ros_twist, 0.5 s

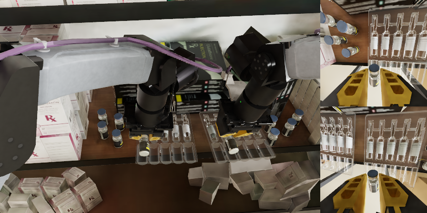R 300 -187 85, 16 18 -97, 8 -98 -16, 20. L 315 10 76, 18 12 -98, -2 -99 -13, 20. Camera -86 6 569, 70 -6 -71, -8 -100 0

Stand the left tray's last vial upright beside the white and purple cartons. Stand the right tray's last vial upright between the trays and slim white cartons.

right_twist: {linear: {x: -0.008, y: -0.128, z: 0.025}, angular: {x: 0.08, y: -0.38, z: 0.16}}
right_gripper: {position: 0.008}
left_twist: {linear: {x: 0.009, y: 0.017, z: 0.035}, angular: {x: 0.00, y: -0.36, z: 0.04}}
left_gripper: {position: 0.007}
